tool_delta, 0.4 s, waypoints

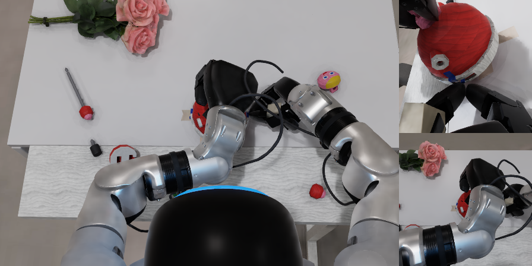R 56 815 336, -80 52 -29, 5 53 85, 0, tips -6 75 122, -10 82 120, -48 36 55. L -6 736 336, -22 96 17, 45 -6 89, 26, tips 18 67 124, 18 100 129, 51 47 52. Camera 845, -6 93 35, 100 6 0

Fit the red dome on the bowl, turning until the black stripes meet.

R501503497501498498500t500500500i500501500 L496498499494497525474t500500500i500500500
